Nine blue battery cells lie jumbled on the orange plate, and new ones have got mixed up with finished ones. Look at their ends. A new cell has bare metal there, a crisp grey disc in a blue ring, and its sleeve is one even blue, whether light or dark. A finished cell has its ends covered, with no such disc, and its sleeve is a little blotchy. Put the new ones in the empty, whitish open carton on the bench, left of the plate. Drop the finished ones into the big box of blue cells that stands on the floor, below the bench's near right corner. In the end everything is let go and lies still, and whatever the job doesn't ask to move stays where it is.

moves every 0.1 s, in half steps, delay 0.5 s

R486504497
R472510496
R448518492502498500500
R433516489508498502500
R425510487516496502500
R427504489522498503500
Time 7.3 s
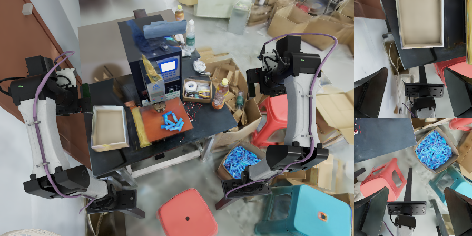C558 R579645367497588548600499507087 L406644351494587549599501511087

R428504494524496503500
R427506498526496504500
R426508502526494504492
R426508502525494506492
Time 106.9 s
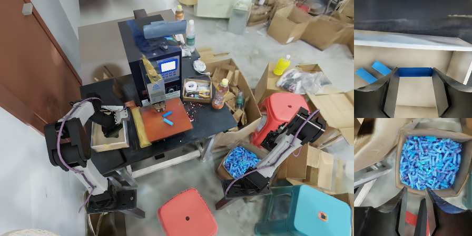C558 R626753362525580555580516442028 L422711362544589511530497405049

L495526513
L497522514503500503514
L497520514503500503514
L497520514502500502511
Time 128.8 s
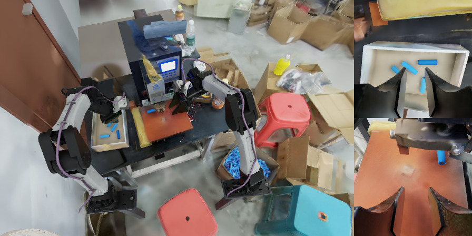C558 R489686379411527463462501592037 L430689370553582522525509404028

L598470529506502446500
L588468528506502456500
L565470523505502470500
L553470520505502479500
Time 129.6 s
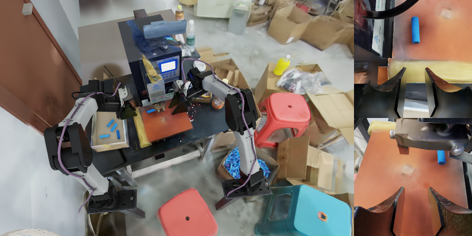C558 R489686379411527463462501592037 L452683378584547528532500405028

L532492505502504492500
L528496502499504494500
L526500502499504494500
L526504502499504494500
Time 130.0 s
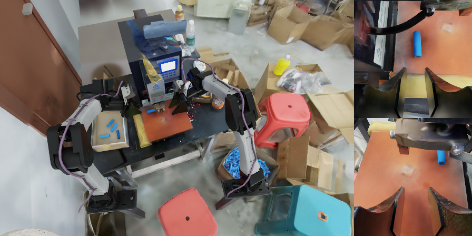C558 R489686379411527463462501592037 L455683379585543529532500405028

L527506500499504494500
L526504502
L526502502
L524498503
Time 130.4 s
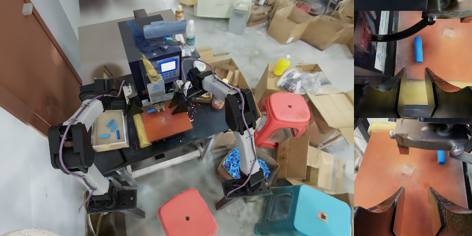C558 R489686379411527463462501592037 L457683380586542529532501405028

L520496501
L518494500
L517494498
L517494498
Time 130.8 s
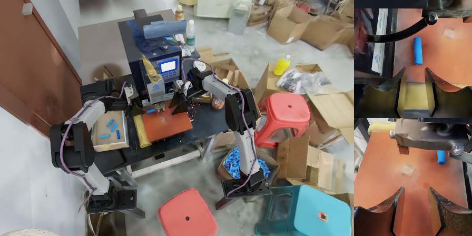C558 R489686379411527463462501592037 L459685381586542529532500405028

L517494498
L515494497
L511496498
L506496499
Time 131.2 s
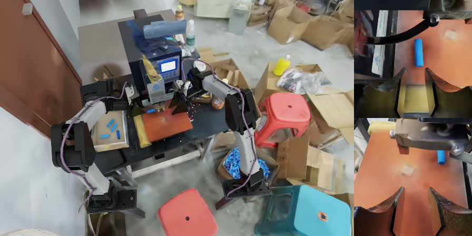C558 R489686379411527463462501592037 L459685381586541529532500405028

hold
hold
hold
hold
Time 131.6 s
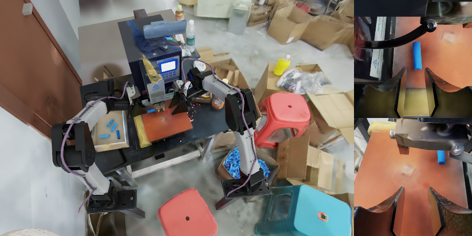C558 R489686379411527463462501592037 L461685381587541528531500405028

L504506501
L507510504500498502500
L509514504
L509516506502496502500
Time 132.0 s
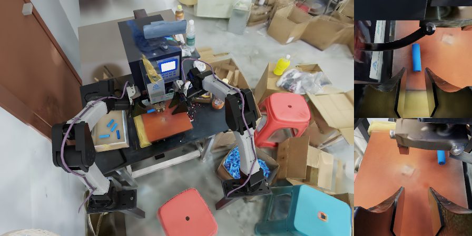C558 R489686379411527463462501592037 L461685381587540528531500405028

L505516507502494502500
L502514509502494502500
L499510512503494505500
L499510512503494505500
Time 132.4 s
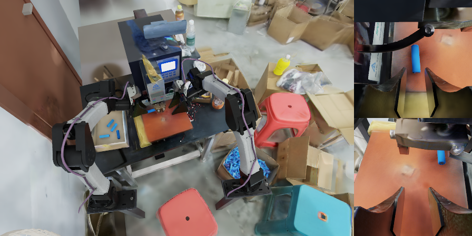C558 R489686379411527463462501592037 L463685380588540527530499405028

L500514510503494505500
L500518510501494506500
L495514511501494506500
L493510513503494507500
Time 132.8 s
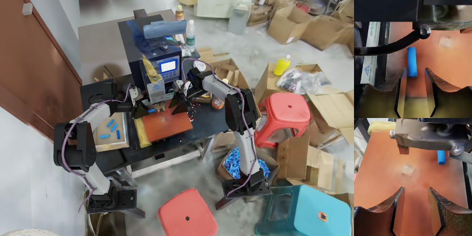C558 R489686379411527463462501592037 L465687380588538527530499405028

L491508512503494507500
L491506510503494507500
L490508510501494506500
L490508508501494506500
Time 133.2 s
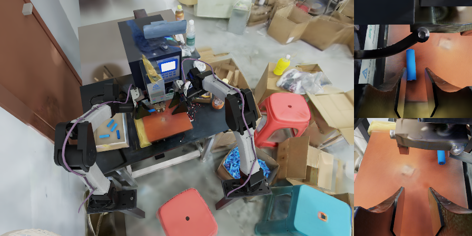C558 R489686379411527463462501592037 L466688380589538527530498404028

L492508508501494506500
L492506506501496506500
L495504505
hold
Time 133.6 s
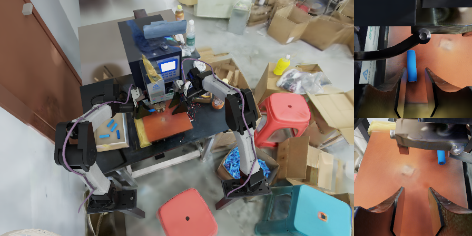C558 R489686379411527463462501592037 L466688380588538527530499405028

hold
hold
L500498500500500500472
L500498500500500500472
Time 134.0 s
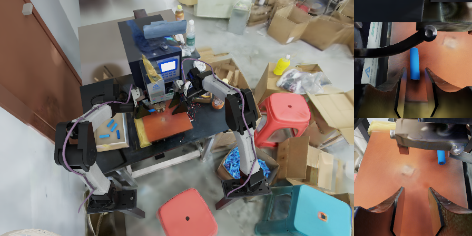C558 R489686379411527463462501592037 L465689381587540529532500405028

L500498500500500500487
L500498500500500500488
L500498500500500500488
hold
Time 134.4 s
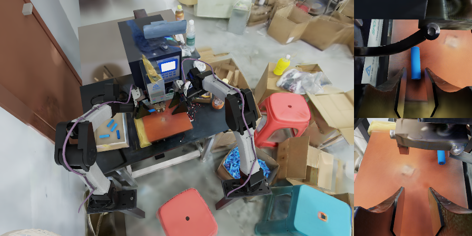C558 R489686379411527463462501592037 L465690381586541530532500405013

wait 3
L495488497
L489480495
L471466491
L457452492
L438448494499490504490
L430446494497482505490
L432452491492472508490
L431452495493464513490
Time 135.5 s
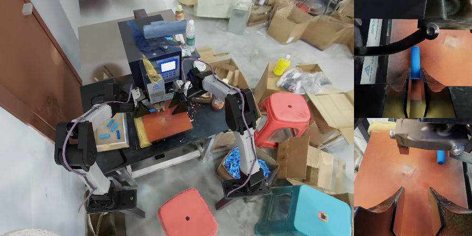C558 R489686379411527463462501592037 L465689381586542528532498405013

L433456499490458516490
L428462502488454516490
L425468503486450515490
L423470507487448513490
